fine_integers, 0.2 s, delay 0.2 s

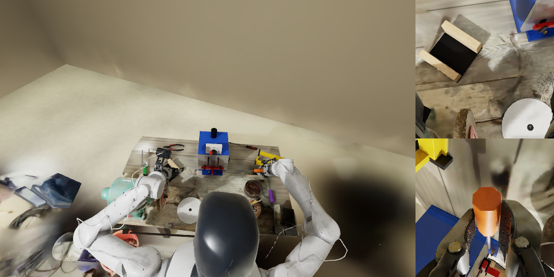R 607 -285 63, 42 30 -85, -88 -6 -46, 23. L 458 251 269, 79 -11 -60, -13 -99 2, 120. Camera -42 31 1106, 65 4 -76, 9 -100 2
60685,-28459,6285,-19651,17064,-1703,2252,45808,25062,26895,27448,-1621,13676,12020

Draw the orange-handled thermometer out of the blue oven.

60034,-29454,4663,-19954,18748,-726,0,45808,25062,26895,27448,-1621,13676,12020
